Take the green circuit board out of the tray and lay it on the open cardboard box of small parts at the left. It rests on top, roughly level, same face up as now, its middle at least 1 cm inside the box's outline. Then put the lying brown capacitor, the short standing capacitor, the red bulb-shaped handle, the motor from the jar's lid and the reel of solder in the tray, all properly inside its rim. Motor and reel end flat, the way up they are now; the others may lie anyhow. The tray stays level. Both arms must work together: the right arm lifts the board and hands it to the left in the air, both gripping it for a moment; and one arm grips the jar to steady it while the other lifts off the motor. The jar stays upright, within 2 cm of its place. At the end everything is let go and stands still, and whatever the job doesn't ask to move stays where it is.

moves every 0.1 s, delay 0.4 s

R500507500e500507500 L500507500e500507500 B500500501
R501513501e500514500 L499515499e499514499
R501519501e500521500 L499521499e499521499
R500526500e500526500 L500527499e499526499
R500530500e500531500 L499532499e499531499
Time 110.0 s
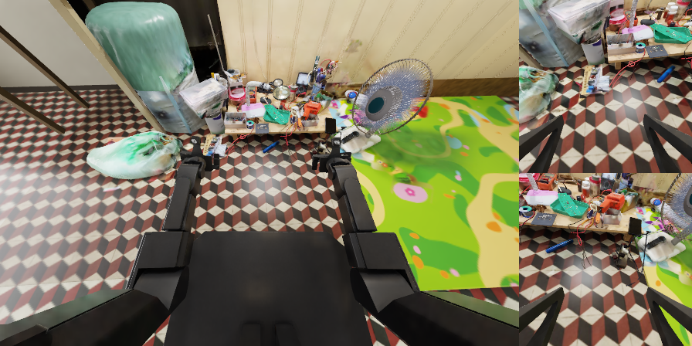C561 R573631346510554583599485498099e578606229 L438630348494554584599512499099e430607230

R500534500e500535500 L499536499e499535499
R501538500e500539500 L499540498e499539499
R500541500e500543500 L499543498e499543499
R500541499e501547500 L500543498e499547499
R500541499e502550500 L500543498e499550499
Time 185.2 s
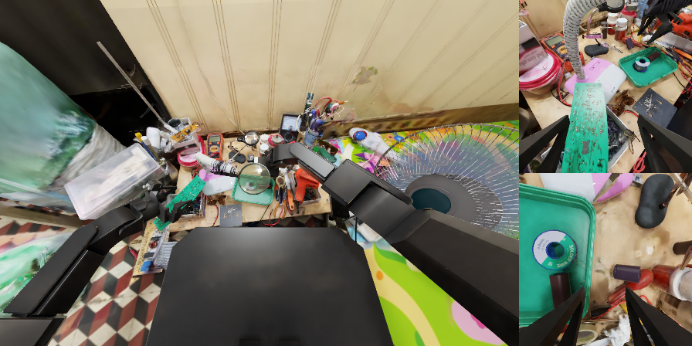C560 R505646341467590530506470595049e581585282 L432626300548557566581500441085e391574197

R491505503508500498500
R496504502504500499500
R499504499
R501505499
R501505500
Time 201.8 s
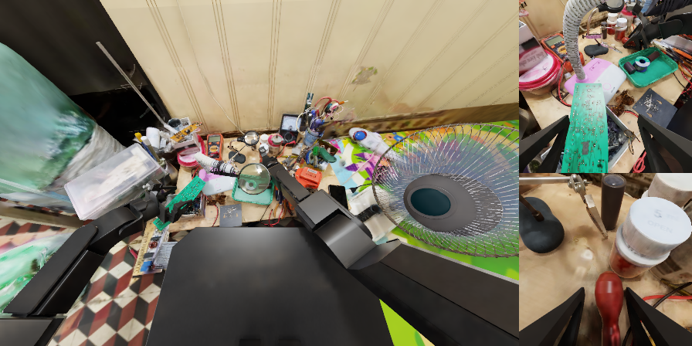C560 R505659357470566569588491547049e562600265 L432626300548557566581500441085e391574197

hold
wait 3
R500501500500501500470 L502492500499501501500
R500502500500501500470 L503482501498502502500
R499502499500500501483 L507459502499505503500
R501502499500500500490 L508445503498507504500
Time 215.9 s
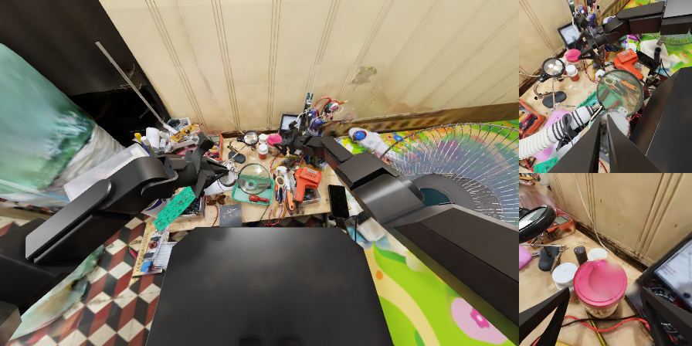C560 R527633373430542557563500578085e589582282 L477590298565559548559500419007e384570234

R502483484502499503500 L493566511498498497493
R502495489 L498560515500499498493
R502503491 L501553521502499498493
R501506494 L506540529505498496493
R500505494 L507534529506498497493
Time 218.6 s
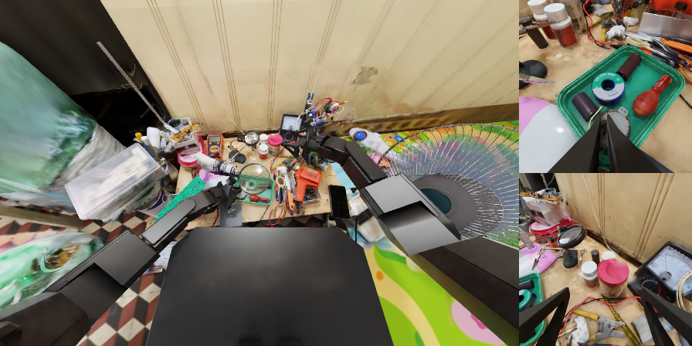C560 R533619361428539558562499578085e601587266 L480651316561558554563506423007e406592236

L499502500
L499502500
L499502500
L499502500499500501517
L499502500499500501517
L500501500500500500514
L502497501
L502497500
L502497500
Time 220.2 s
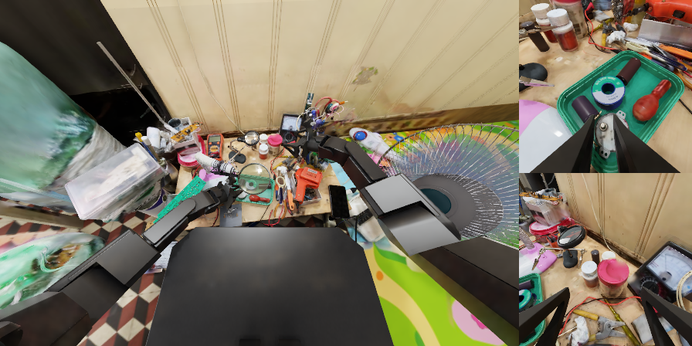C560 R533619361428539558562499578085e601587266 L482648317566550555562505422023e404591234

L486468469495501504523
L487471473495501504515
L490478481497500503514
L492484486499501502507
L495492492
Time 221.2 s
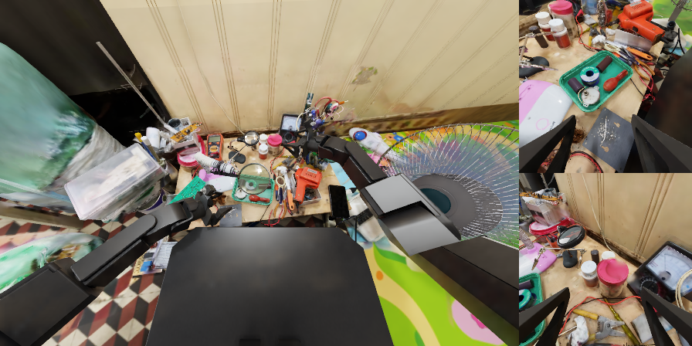C560 R533619361428539558562499578085e601587266 L470632296565560548561497421069e388577221

L498501500
hold
hold
hold
hold
hold
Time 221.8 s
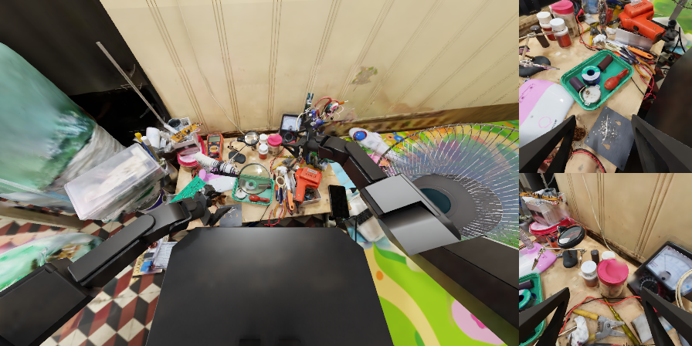C560 R533619361428539558562499578085e601587266 L470632296564560548561498421069e388577221

hold
hold
hold
hold
hold
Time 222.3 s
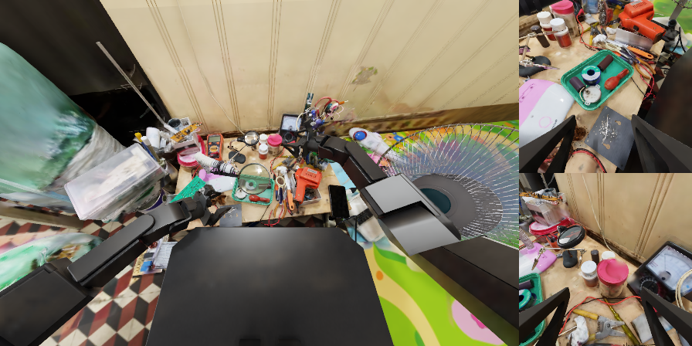C560 R533619361428539558562499578085e601587266 L469632296564560548561498421069e388576221

hold
hold
hold
hold
hold
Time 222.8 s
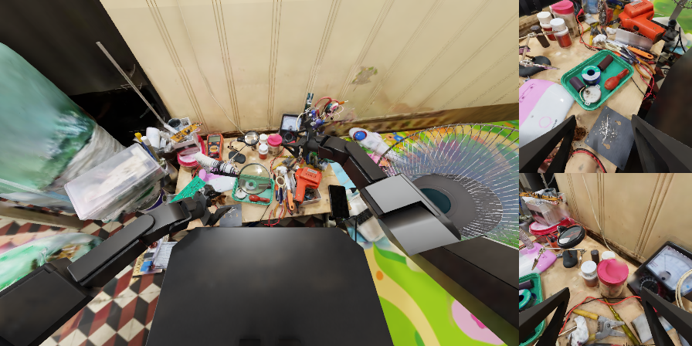C560 R533619361428539558562499578085e601587266 L469632296564560548561498421069e388576221

done
